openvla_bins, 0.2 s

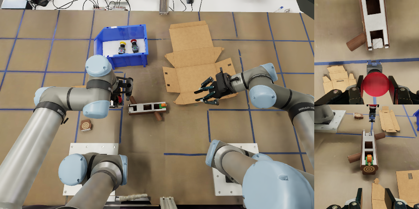R 194 -40 842, -77 27 58, -9 -95 31, 36. L -188 -23 844, 0 33 95, -5 94 -33, 40. Camera 959, 1 -31 -95

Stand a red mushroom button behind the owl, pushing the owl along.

128 128 128 128 128 128 103 129 133 141 129 126 121 0
